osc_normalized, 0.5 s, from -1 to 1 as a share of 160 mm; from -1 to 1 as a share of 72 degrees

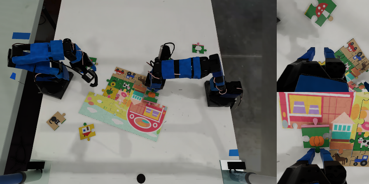R -6 -53 39, 0 1 -100, 23 97 1, 10. L 46 180 57, 7 -19 -98, 55 -81 20, 17. Camera -262 -18 636, 37 2 -93, 8 -100 1

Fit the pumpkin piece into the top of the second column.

[0.075, -0.021, -0.103, -0.011, 0.000, -0.041, 0.85, 0.000, 0.000, 0.000, 0.000, 0.000, 0.000, 0.70]
